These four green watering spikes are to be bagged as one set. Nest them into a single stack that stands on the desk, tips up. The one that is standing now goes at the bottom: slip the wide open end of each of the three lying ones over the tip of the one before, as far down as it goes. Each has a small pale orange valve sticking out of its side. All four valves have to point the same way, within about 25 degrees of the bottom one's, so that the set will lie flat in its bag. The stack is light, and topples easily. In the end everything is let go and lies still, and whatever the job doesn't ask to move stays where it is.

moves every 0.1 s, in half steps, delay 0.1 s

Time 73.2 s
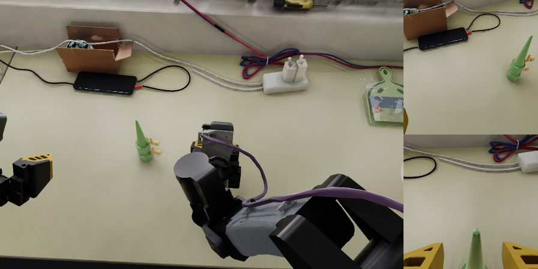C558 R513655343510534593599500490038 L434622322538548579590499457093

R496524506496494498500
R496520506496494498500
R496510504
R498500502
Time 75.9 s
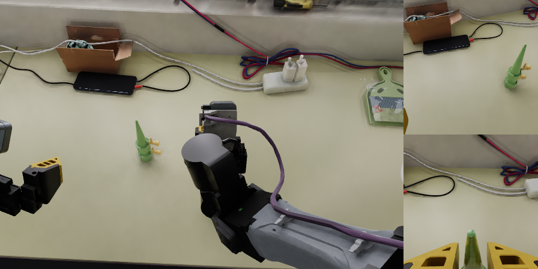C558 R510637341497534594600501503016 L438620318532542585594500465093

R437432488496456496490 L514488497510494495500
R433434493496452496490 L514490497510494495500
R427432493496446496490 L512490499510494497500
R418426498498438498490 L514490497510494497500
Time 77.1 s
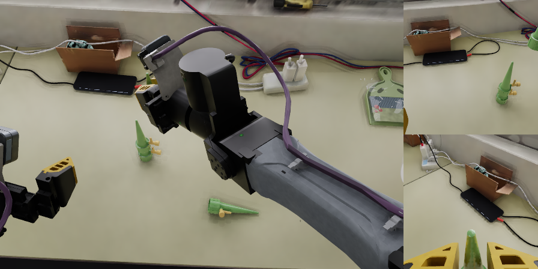C558 R481615347434535567571500570016 L444616316528532591596498471093

R455502485496456500490 L492502505
R463504487498460500490 L494500504
R467504490498464500490 L496500504
R473506490498468500490
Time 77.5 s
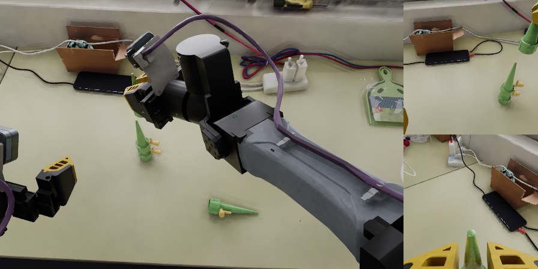C558 R475616347423536553557501582016 L444616316526532591596499473093

R477506490498472500490
R481506489498474500490
R483504491498480500490
R487504491498482500490
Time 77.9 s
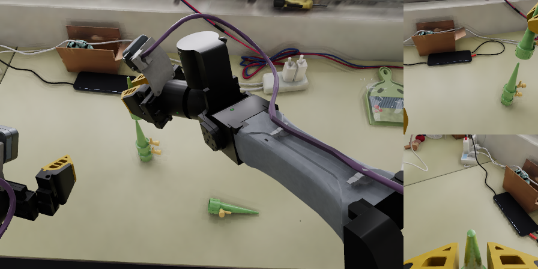C558 R473619347419536545549501587016 L443616316525532591596500473093

R489504491498484502490
R489500493498486502490
R492498495498488502490
R492494495498490502490
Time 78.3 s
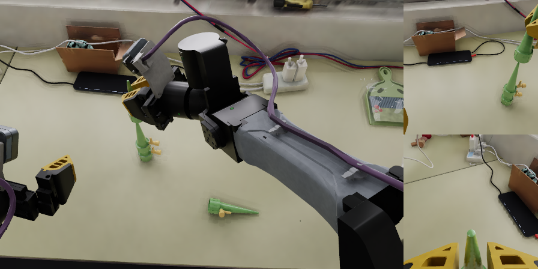C558 R473620346417537542545501589016 L443616316525532591596500473093

R492492495498492502490
R492492495498492502490
R492492497500494502490
R494494496
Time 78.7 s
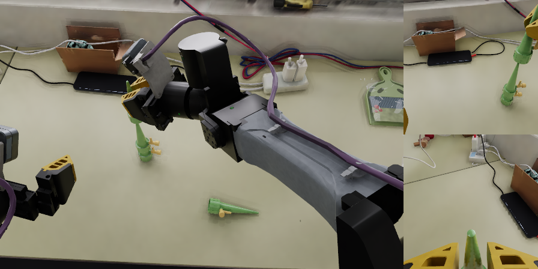C558 R473620346416536540543501590016 L443616316525532591596500473093

R496496496
R498498498
hold
hold
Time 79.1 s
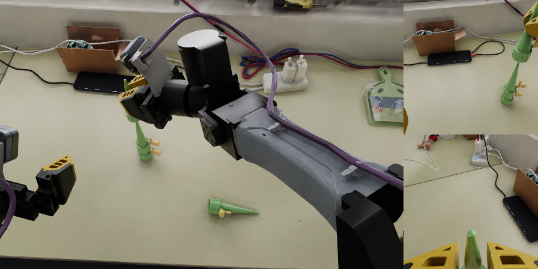C558 R472619346415535539542501591016 L443616316525532591596500473093

R500504498
hold
hold
hold
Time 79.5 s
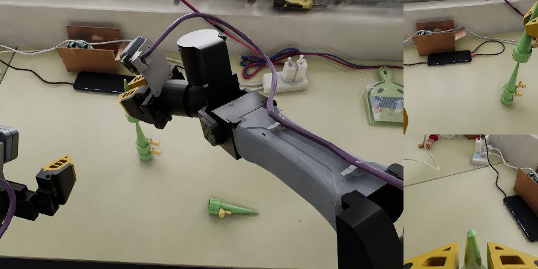C558 R472619346415536538542502591016 L443616316525532591596500473093

R500504502
R500506504
R500508506
R502508506
R502510506
R502510504
R502512504
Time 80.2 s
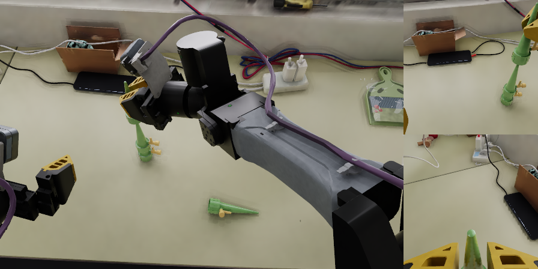C558 R472621346415537538542502591016 L443616316525532591596500473093

R502516504
R502520504
R502522502
R504526502
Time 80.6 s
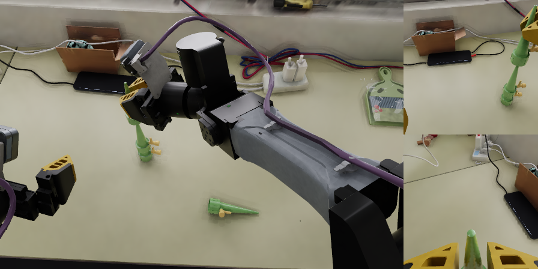C558 R472622347415537538542502591016 L443616316525532591596500473093

R504528500
R504526500
R504528500
R504528500
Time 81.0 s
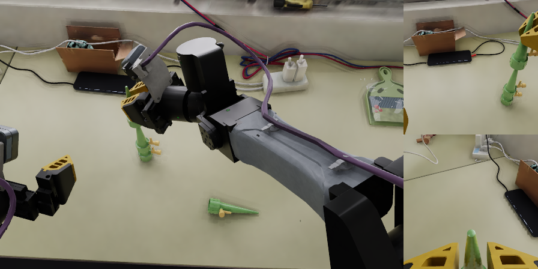C558 R472624346415537538542502591016 L443616316525532591596500473093

R504526502
R504526502
R504526500
R504526500
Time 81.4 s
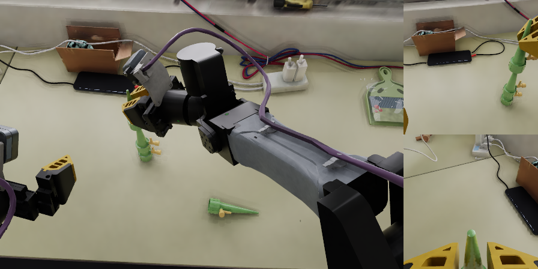C558 R472627347415537538542502591016 L443616316525532591596500473093

R504526500
R504526500
R504524500
R504526500
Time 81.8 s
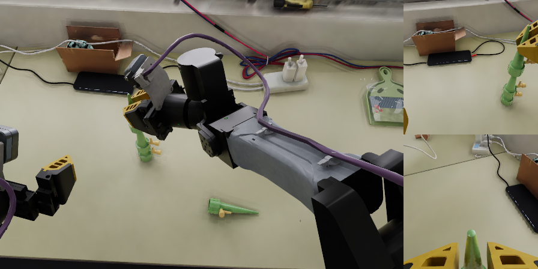C558 R472629347415537538542502591016 L443616316525532591596500473093

R504528500
R506528500
R506528498
R506526498
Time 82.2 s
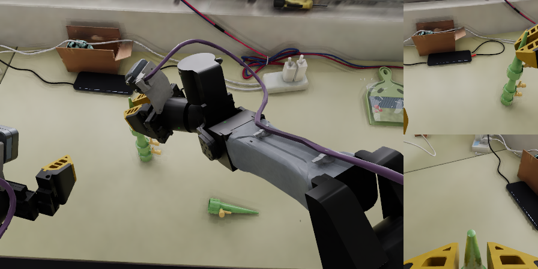C558 R472632347415537538542502591016 L443616316525532591596500473093

R504524500
R504526500
R506528500
R506526498
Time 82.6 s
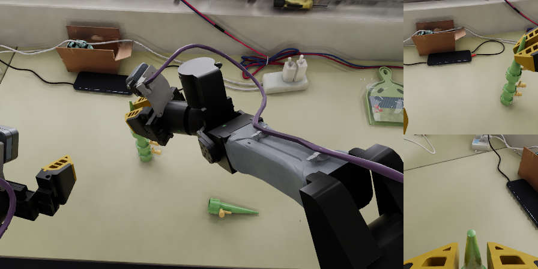C558 R472634347415537538542502591016 L443616316525532591596500473093

R506526498
R506524498
R506522496
R506522496
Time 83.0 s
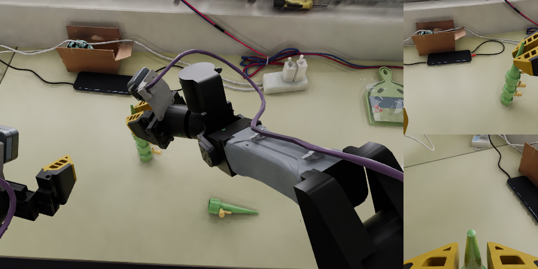C558 R472637347415537538542502591016 L443616316525532591596500473093

R506518496
R506514498
R506512498502500500527
R506512498502500500527
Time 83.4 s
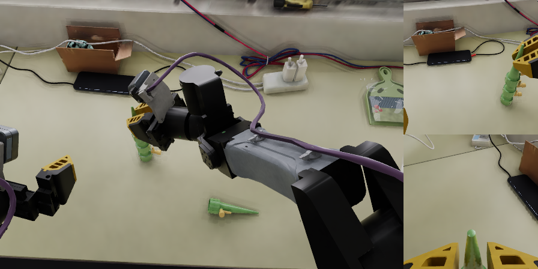C558 R472638347415537538542502591019 L443616316525532591596500473093

R506512498500500500520
R506512498
R506512498
R504508496
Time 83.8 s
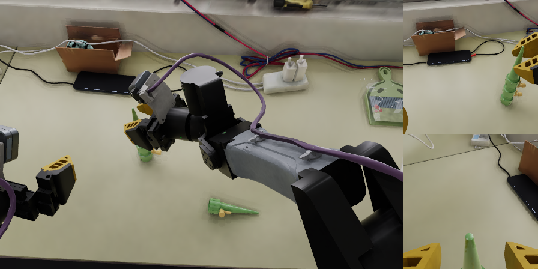C558 R472638347415537538542502591042 L443616316525532591596500473093

hold
hold
hold
hold
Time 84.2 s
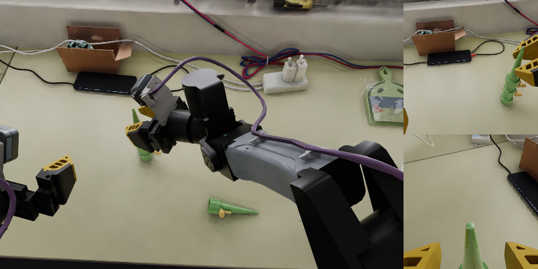C558 R473639346415537538542502591042 L443616316525532591596500473093

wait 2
R502498500500506498500
R504496498498512496500
R512492495495526490500
R520484497493540484500
R526472492489550481500
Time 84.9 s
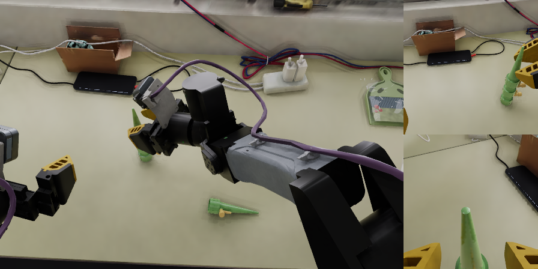C558 R474642346418540541546502589042 L443616316525532591596500473093

R527462488489554481500
R535466487484558479500
R543480487480562479500
R549488484478564478500
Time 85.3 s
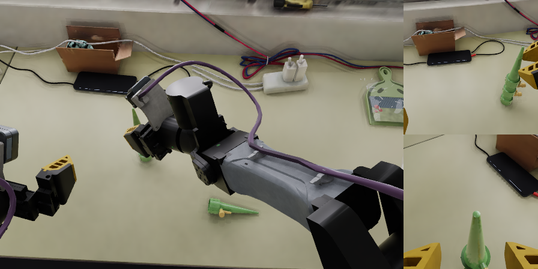C558 R475639344431549554562501578042 L443616316525532591596500473093

R551482484478566479500
R553472484481566481500
R551460484483566485500
R553456482483566487500
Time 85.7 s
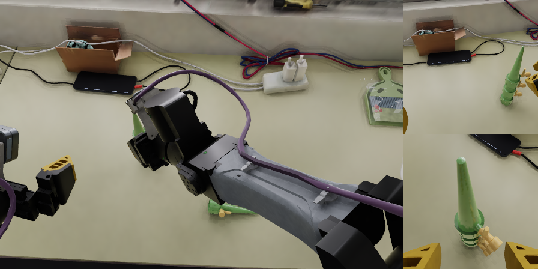C558 R479644340450562560578502563042 L443616316525532591596500473093

R555458478483566489500
R558462474483566489500
R560466470481566489500
R562470467479566489500
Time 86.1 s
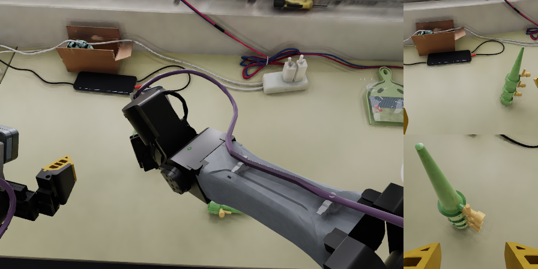C558 R484642337473573563593502537042 L443616316525532591596500473093

R562476465479566489500
R563488461477566488500
R563504459475564486500
R565512455473564486500
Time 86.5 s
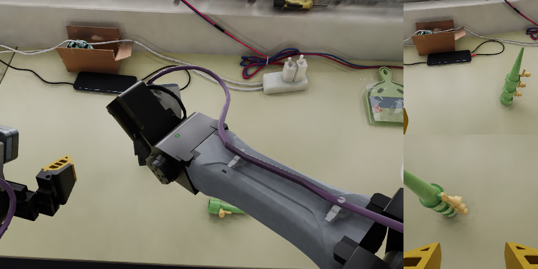C558 R489639334489579560599506511042 L443616316525532591596500473093

R567512453471562488500
R565506453473562490500
R563504453473560490500
R565506453473560492500
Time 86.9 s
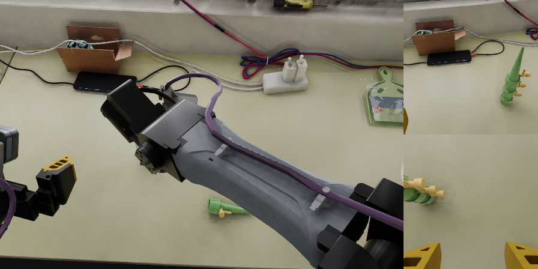C558 R494642329503587548599505484042 L443616316525532591596500473093

R565508451473560494500
R563508449472560498500
R563506453472560500500
R563506455472560502496
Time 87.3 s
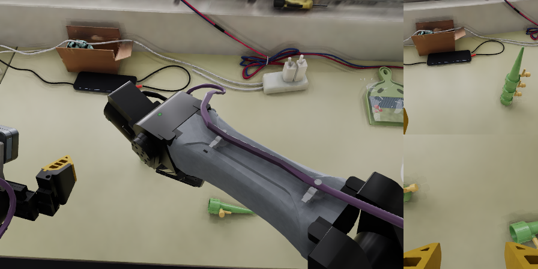C558 R499644324511593536591505459042 L443616316525532591596500473093

R559506454472558502500
R557508452472558504500
R555510452472558506500
R557512450472556506500
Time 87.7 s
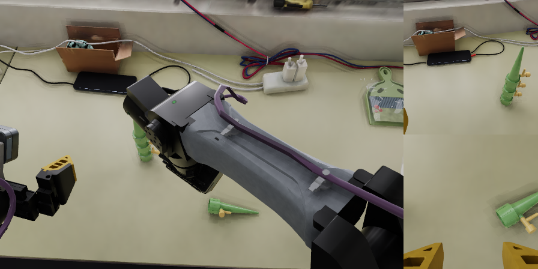C558 R504646322511597523577506436038 L443616316525532591596500473093

R560514446470556506500
R560512444473556508500
R556504446475556512500
R553496450479556514500
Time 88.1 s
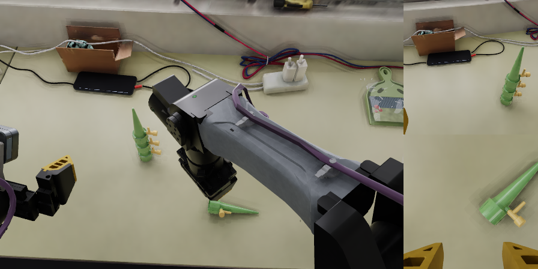C558 R510652319508599509557503418038 L443616316525532591596500473093

R545488459485554517500
R532482468491540513500
R528484472493538513500
R524486474493536511500
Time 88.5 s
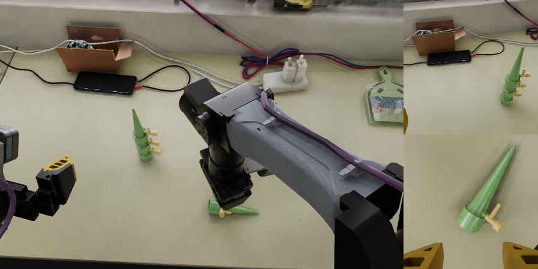C558 R516654316500600501537500407038 L443616316525532591596500473093

R528490474493536511500
R524484476494526506500
R522484478494526506500
R521484478494526506500
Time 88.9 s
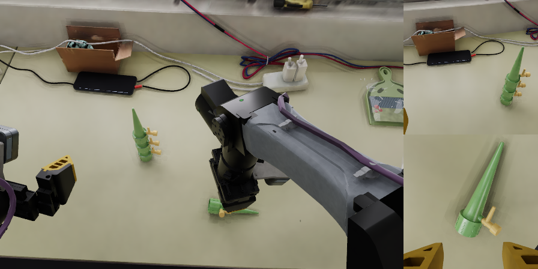C558 R518656315494600499523500403038 L443616316525532591596500473093

R524486478495530508500
R524486478494528506500
R521484478496524506500
R515482479496516502500
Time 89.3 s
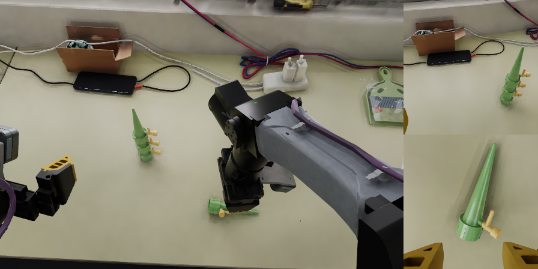C558 R520657315488599499512500401038 L443616316525532591596500473093

R513480479496512500500
R513480481496508498500
R515480479496508496500
R517480479496506496500
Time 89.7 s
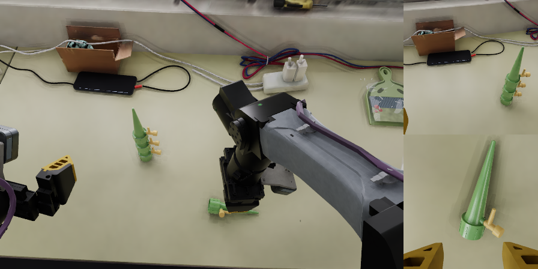C558 R520657315485599499509501400038 L443616316525532591596500473093

R514484477496504494500
R514492477494504494500
R515500479491502493500
R511504483492500495500
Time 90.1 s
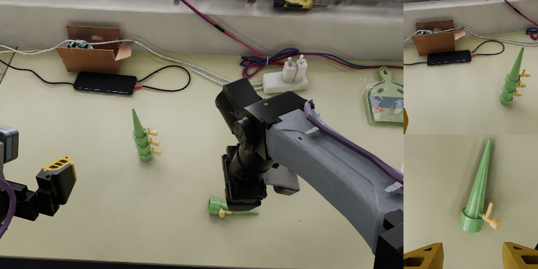C558 R520654314484599501506502400038 L443616316525532591596500473093

R507502489496500496500
R504502496
hold
hold
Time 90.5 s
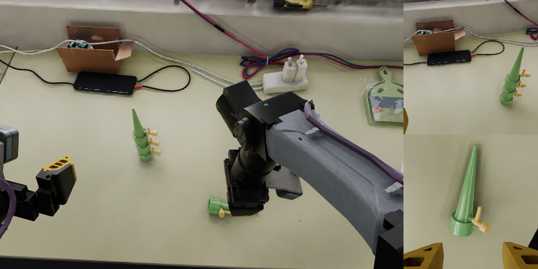C558 R521654312486599498506498400038 L443616316525532591596500473093

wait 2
R508520505501500510500
R517542507500500522500
R515558511500500534500
R497554520507496542500
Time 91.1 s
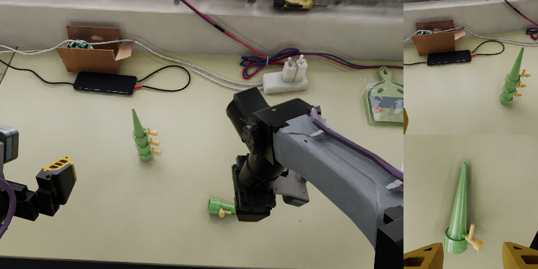C558 R526659310485599494502494400038 L443616316525532591596500473093

R480534528513492537500
R472528530514490531500
R472524530514490525500
R476530524512492521500
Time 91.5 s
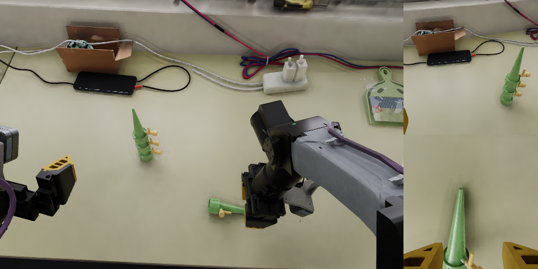C558 R527665310472596495501495400038 L443616316525532591596500473093

R479530522507492518500
R481530519505494516500
R483530519505494514500
R485530515505494514500
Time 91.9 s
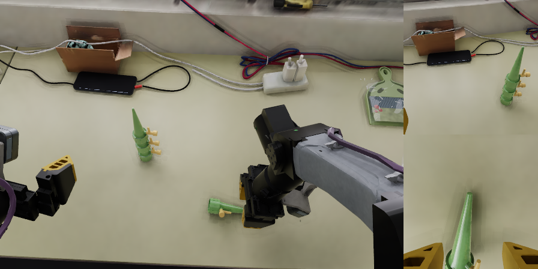C558 R527668311468595497502497400038 L443616316525532591596500473093

R485530513503494512500
R485528513503494512500
R485522513503494510500
R487518513503494510500
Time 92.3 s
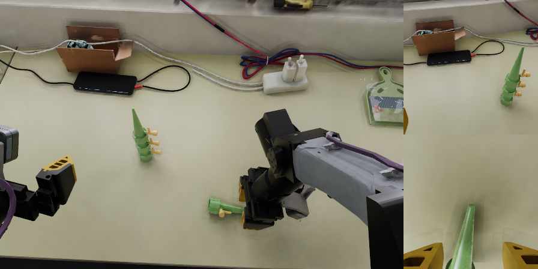C558 R527671311466594497503498400038 L443616316525532591596500473093

R487514513503494510500
R487514511503494510500
R487514509503494508500
R487514509503496508500
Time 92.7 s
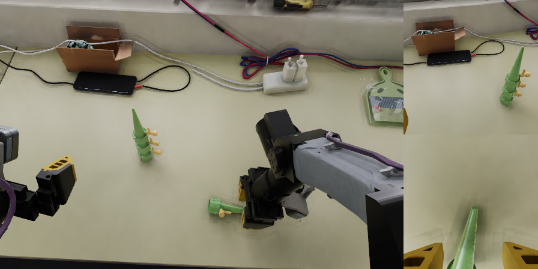C558 R526671312465594497503498400038 L443616316526532591596500473093

R488510507500496506500
R492506507
R494500504
R496498504
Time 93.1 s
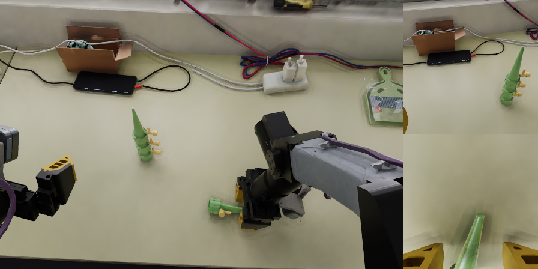C558 R525673312463593496505498400038 L443616316526532591596500473093

R498496504
R500496504
R500496504
R500496504
R500496504
R500496504
R500496502
R500496502
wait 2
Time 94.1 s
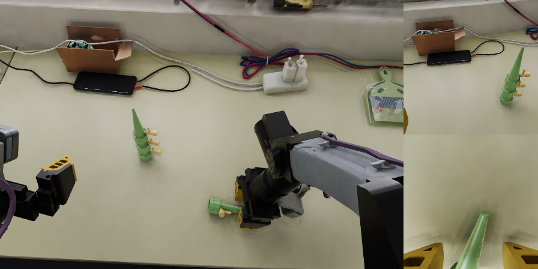C558 R525673312462592497505499400038 L443616316526532591596500473093

hold
hold
hold
R502500498500500500468
R502500498500500500468
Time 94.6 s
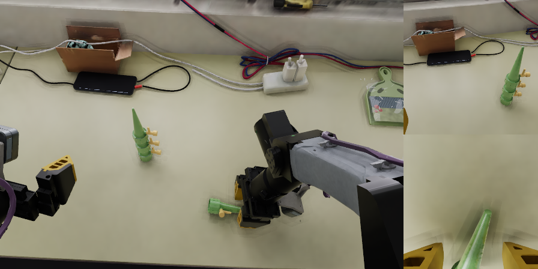C558 R525673313462592497505499400030 L443616316526532591596500473093

R502500498500500500485
R502500498500500500492
R502500498500500500492
R502500498500500500492
